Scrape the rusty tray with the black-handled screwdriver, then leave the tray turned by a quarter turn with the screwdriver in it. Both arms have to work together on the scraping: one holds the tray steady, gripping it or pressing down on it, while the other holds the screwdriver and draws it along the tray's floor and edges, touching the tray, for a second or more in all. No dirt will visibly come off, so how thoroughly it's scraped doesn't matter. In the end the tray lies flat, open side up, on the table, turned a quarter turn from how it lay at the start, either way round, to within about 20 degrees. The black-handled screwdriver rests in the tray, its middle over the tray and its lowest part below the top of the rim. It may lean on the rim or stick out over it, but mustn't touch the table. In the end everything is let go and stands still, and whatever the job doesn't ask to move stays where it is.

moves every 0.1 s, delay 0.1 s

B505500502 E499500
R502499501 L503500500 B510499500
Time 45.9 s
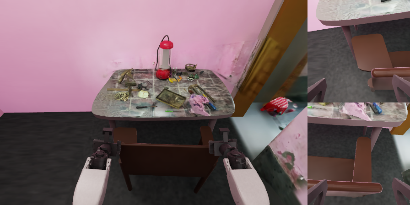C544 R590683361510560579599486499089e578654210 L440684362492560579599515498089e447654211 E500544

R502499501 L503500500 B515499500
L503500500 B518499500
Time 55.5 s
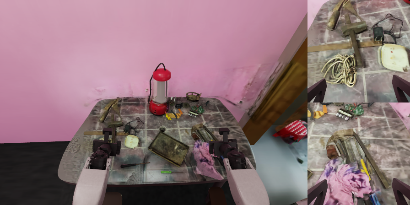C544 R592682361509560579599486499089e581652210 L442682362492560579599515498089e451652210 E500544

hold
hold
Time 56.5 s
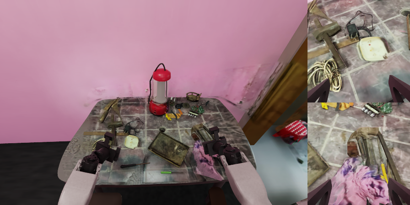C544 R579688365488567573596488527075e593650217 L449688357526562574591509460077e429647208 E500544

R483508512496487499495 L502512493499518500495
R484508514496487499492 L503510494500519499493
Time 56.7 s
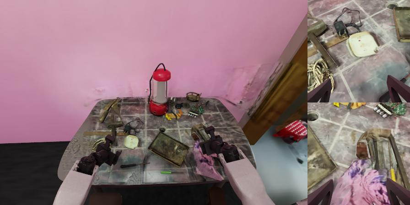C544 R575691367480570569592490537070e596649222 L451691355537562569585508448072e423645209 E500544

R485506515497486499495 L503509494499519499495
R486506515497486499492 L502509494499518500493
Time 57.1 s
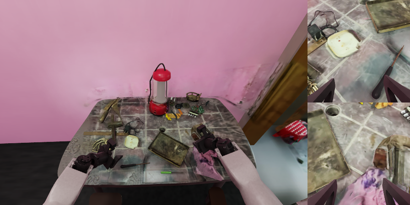C544 R566695371467573559583492556060e602645232 L455695351556561555567505426063e414641215 E500544

R484506515496487499495 L502510495499518499495
R484506515496487499492 L503509495499519499493
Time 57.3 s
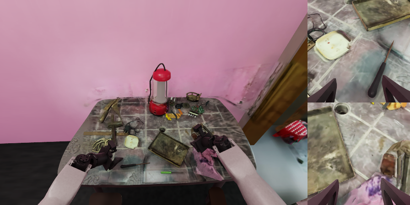C544 R563697372463575555578493562056e603644236 L456697350562561549559504419060e412640217 E500544

R485504517497487499495 L503508496500518499495
R493500512499493499500 L500503501500510500500
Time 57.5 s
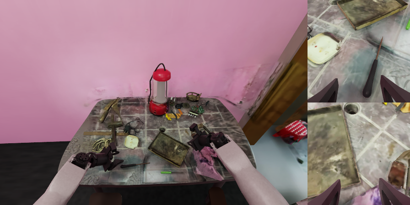C544 R557700374456577547570496572050e603641244 L459700347571560536544502410054e410638222 E500544

R495500511499494499495 L500504501500509500495
R491504508498492500495 L503506497500512499495
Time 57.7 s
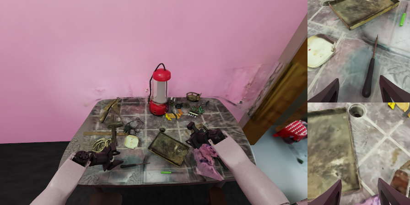C544 R557699377455577545567496574048e603640248 L459700347573560532539502408052e409637226 E500544

R490509506497491500500 L503507497500511499500
R495500508500496500500 L500502501500505500500
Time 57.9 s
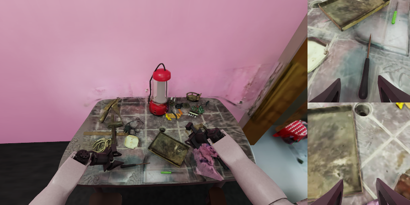C544 R554702376452579539562498579045e603638251 L460702346576559525530501405050e410637228 E500544

R495498509500497500494 L500501500500505500500
R492501505499496500494 L502503498500506500500
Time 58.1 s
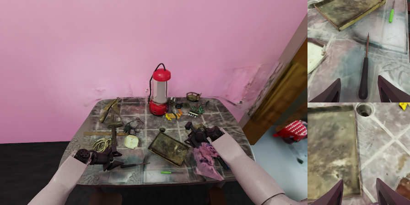C544 R554702378452578539561498580042e602637253 L460702346577559523527501404050e410637230 E500544

R491502505499495500500 L501504499500506500500
R492501505499495500500 L502503499500506500500
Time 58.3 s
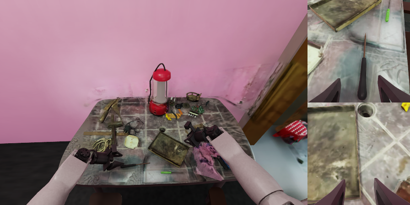C544 R553703379450579536558499582039e602637255 L461703345578559519523501403050e410636231 E500544

R492501505499496500500 L501502499500506500500
R493500506499496500500 L502502499500506499500
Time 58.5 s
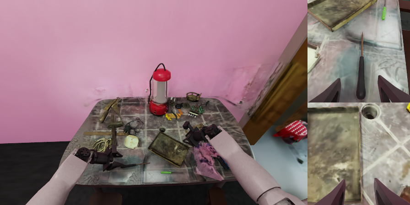C544 R552703379449579534555500583039e601636257 L461704345579559515519501402050e410636233 E500544

R494500504500497500500 L501502500500504499500
R496499504
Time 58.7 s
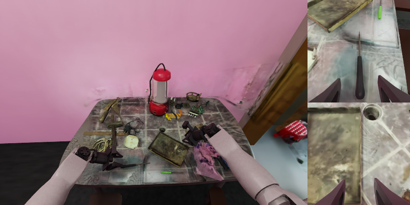C544 R551703380449580532553501585039e600635259 L460704344579559513516500401050e410636234 E500544

R498500501
R498500500 L502500500
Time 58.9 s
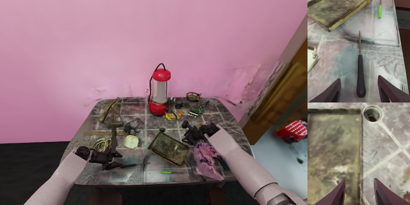C544 R550703380448579532553500585039e600635259 L460704345579559513516501401050e410636235 E500544

R498500501
hold
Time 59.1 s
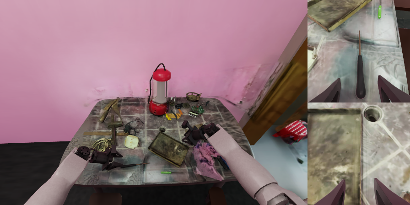C544 R550703380448579532553500585039e600635259 L460704345580559513515501401050e410636235 E500544

hold
hold
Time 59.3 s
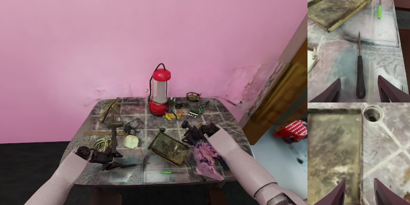C544 R550703380448579532553500585039e600635259 L460704345580559513515501401050e410636235 E500544

hold
hold
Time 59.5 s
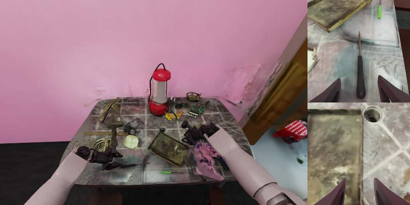C544 R550703380448579532553500585039e599635260 L460704345580559513515501401050e410636235 E500544

R496509503 L506509500500500500493
R491519505 L512518500500499500493
R488526505 L516525500499499500494
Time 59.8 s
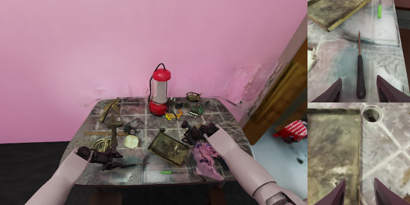C544 R550705381449579532553500585039e598635261 L461706345580559513515501401045e411636235 E500544

R486527504 L516526500
R490524504499500500494 L511524501
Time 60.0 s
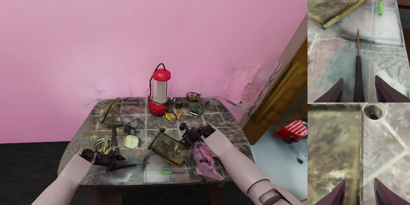C544 R547713382448579532553500585039e593635263 L465713344580559512515499401041e415638237 E500544

R494521504499500500494 L507519503
R497515504500500500495 L503514503501499500494
